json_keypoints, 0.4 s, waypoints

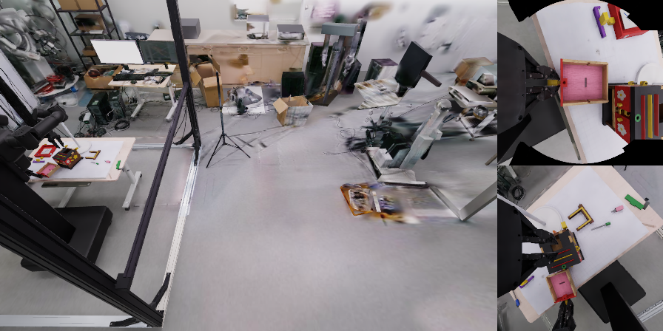R 356 -35 221, 1 0 -100, -78 63 -1, 22. L 157 142 40, 37 -12 -92, -31 -95 0, 16. Camera -1253 -1711 1713, 67 -1 -74, -2 -100 0
{"right": {"points": [355.5, -35.2, 341.2, 372.5, -48.3, 221.3, 340.1, -22.3, 221.1]}, "left": {"points": [112.9, 156.0, 150.5, 151.5, 124.8, 39.8, 162.8, 159.1, 39.9]}}

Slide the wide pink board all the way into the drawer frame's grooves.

{"right": {"points": [354.8, -34.7, 341.2, 372.7, -48.4, 221.5, 339.8, -22.0, 221.0]}, "left": {"points": [111.8, 155.5, 133.8, 152.1, 132.2, 22.7, 158.4, 151.2, 22.8]}}
